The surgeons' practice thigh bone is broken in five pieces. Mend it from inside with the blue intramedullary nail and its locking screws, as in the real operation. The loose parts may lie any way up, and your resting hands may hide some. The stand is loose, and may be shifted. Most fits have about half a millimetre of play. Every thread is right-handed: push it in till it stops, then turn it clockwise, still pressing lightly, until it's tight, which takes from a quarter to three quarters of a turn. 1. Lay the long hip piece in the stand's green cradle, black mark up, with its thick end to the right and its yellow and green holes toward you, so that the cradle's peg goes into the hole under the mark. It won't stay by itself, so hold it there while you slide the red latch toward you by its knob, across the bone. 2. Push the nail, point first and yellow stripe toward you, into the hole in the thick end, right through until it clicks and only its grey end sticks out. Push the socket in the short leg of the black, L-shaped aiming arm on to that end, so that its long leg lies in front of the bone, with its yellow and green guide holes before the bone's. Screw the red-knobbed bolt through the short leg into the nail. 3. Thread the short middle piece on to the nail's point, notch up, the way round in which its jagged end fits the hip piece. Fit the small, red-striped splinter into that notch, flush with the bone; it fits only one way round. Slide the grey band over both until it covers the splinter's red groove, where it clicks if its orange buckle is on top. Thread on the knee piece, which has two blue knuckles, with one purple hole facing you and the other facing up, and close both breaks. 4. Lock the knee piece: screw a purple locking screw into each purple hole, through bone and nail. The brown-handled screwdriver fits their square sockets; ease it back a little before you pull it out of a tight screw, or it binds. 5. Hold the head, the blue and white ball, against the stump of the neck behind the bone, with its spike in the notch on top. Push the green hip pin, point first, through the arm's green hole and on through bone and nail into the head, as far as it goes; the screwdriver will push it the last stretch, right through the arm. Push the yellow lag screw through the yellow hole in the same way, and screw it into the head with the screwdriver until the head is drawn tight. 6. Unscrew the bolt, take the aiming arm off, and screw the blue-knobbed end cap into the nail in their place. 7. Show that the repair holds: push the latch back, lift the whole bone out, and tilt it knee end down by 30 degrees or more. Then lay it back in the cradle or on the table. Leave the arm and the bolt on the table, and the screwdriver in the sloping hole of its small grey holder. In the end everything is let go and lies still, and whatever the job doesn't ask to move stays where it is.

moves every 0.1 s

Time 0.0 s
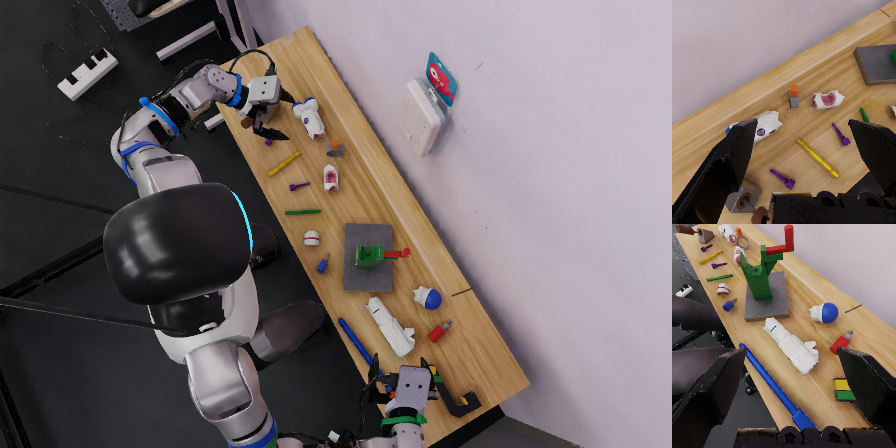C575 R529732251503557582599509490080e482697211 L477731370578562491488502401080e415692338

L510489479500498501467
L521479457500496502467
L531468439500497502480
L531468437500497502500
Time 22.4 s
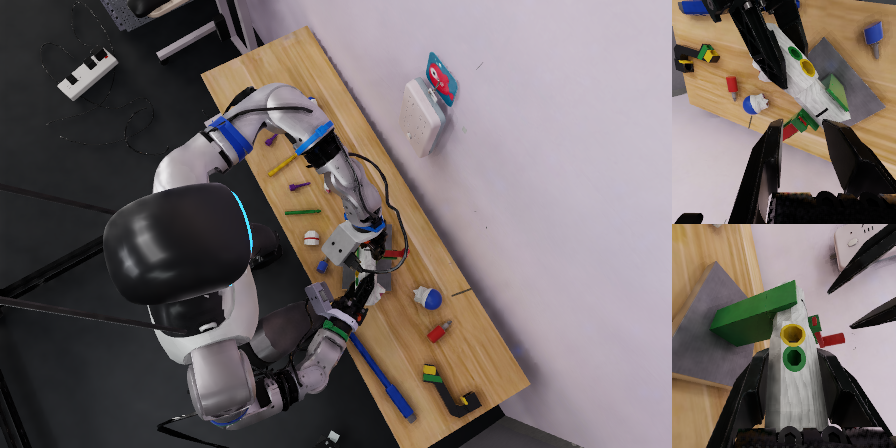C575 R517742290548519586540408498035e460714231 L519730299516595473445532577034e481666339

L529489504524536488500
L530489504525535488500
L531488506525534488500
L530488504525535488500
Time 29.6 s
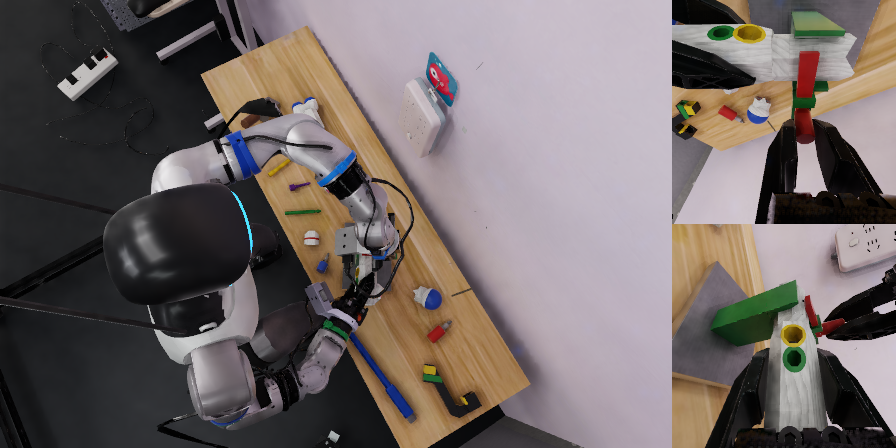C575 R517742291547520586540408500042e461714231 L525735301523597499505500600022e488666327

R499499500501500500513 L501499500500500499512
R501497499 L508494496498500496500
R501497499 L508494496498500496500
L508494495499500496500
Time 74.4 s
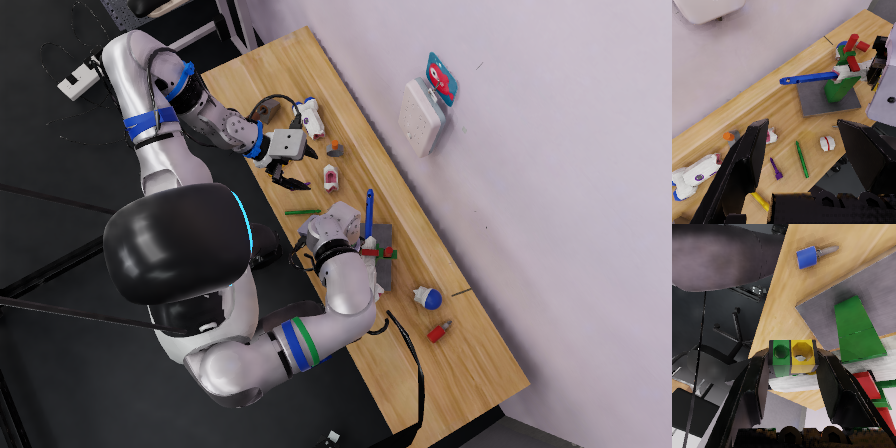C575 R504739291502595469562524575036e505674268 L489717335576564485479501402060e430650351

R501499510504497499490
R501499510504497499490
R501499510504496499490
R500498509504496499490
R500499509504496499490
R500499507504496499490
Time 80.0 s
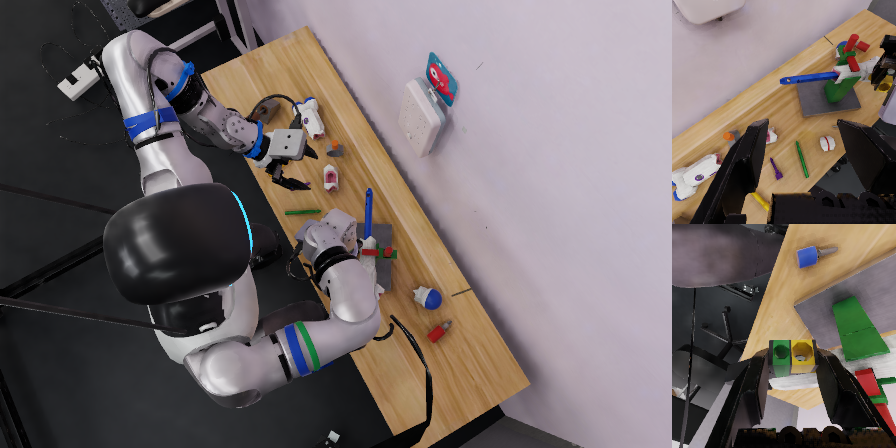C575 R504739290505596474558518579036e507674266 L489717335576564485479501402060e430650351

R499502496
R499502496
R500502496
R500501497
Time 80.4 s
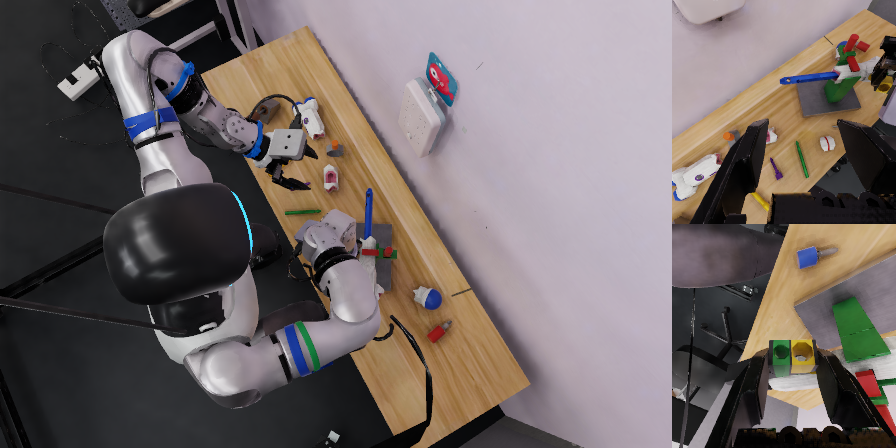C575 R504739290506596474558518579036e507674266 L489717335576564485479501402060e430650351

R500501497
R500501498
hold
hold
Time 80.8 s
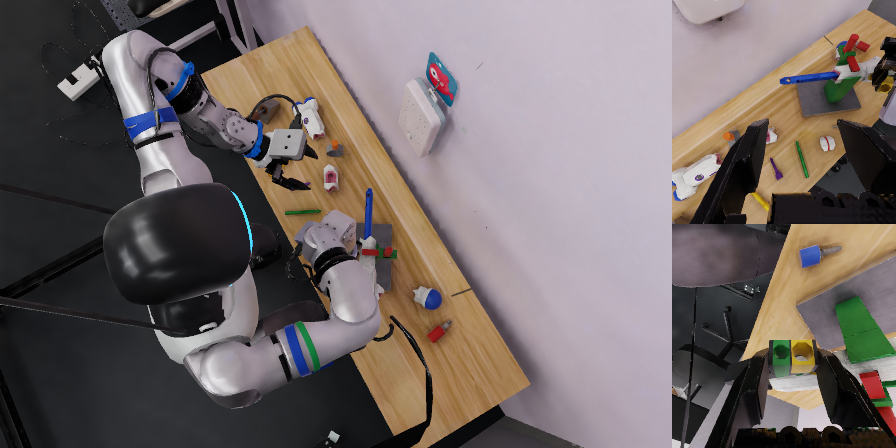C575 R504739289505596473558519579036e507674266 L489717335576564485479501402060e430650351

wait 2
R500499502499501501490
R501498504499503502490
R500498504
R499498503
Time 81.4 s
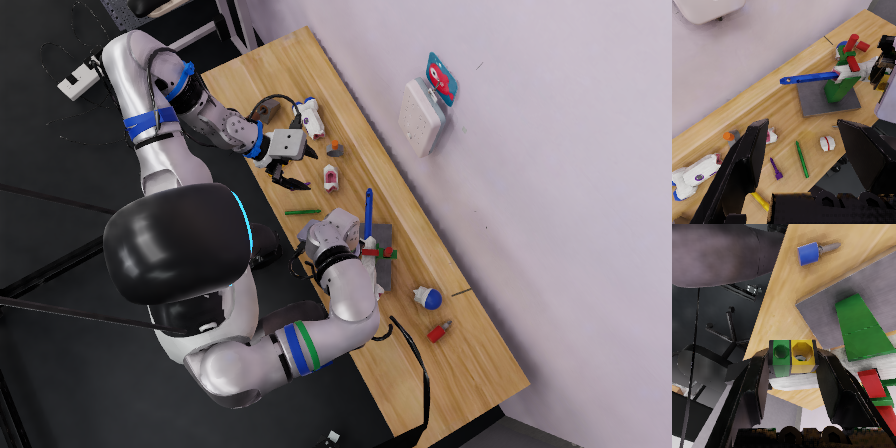C575 R505739289504596472560520578036e506674266 L489717335576564485479501402060e430650351

R498498505
R498498506
R499498507
R499498508
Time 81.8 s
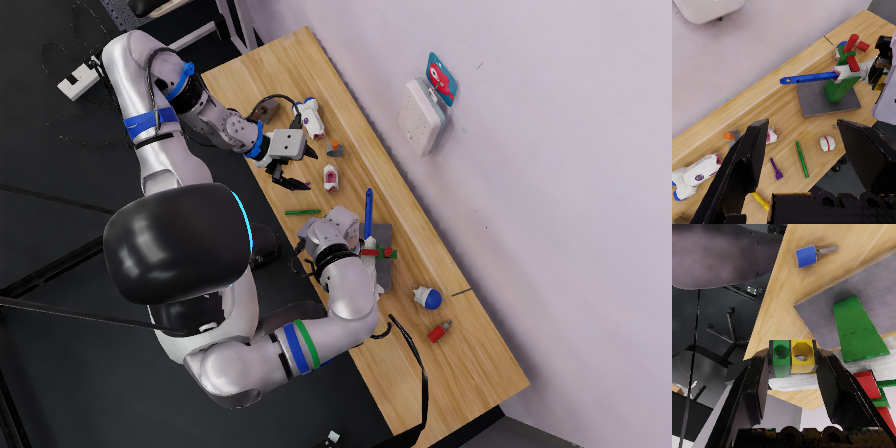C575 R505739290503596471560521577036e506674267 L489717335576564485479501402060e430650351

R499498509
R499498510
R500497512
R500497513502498500490
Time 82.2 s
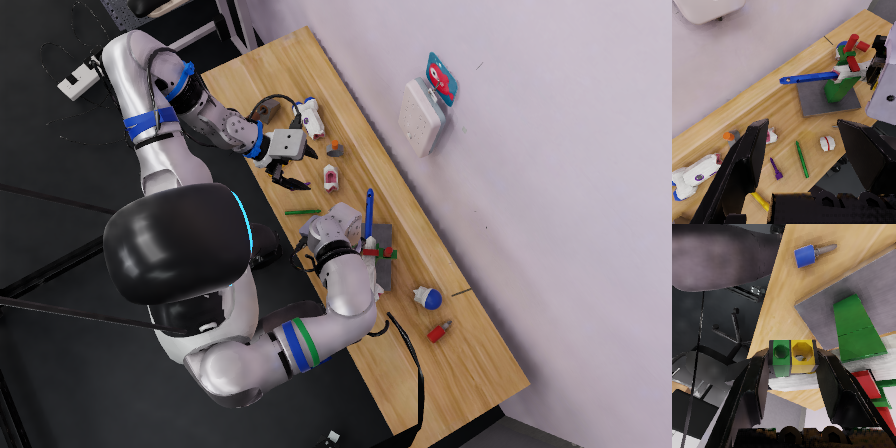C575 R505739291502595469562523575036e505675268 L489717335576564485479501402060e430650351

R499497512503497500490
R499498512504496499490
R499498511504496499490
R499498511504497499490
R499497511504496499490
R499497511504496499490
R499497511504496499490
R499498511504496499490
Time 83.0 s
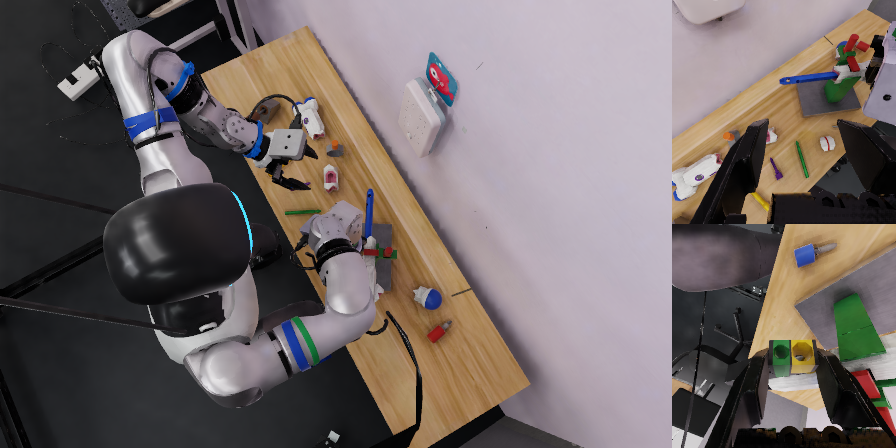C575 R505739291501595468563524574036e505675268 L489717335576564485479501402060e430650351

R499498511504496499490
R500498511504497499490
R500498510504497499490
R500498510504497499490
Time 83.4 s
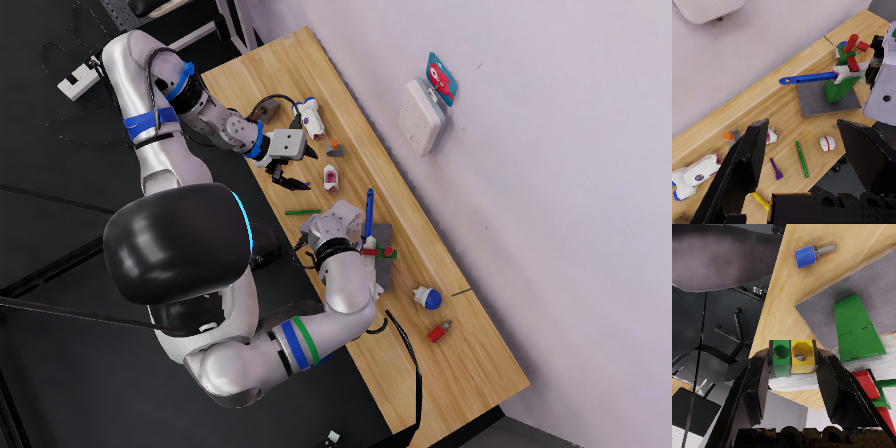C575 R505739291501595468563524574036e505675269 L489717335576564485479501402060e430650351

R500498510504496499490
R500498510504497499490
R500498510504497499490
R500498510504497499490
R500498510504496499490
R500498510504496499490
R500498510504497499490
R500498508504496499490
R499499505504496499490
R500499503504496499490
R499499501504497499490
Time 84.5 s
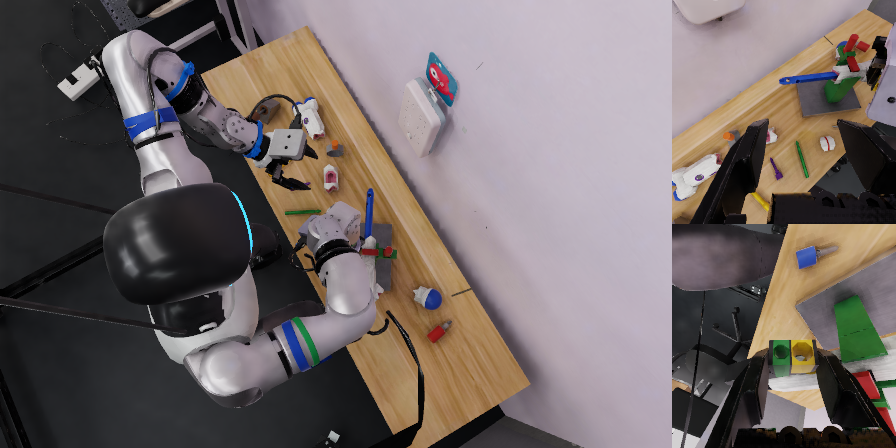C575 R505739291502595469561523576036e505674268 L489717335576564485479501402060e430650351

R499499500503497499490
R499499498502498499490
R499500497
R500500495
